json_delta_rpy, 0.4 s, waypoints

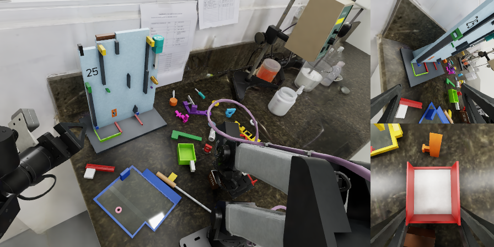R 128 -365 27, 2 -50 -87, -100 -2 0, 68. L 327 53 151, 73 -59 -34, -21 -67 72, 90. Camera -34 6 597, 54 -41 -74, -41 -89 20

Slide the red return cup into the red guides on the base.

{"right": {"position": {"x": -7.4, "y": 2.2, "z": 8.9}, "rotation": {"roll": 0.5, "pitch": 1.6, "yaw": 0.1}, "grip": 0.30}, "left": {"position": {"x": 0.6, "y": -0.2, "z": -0.2}, "rotation": {"roll": 0.3, "pitch": -0.2, "yaw": -0.2}}}
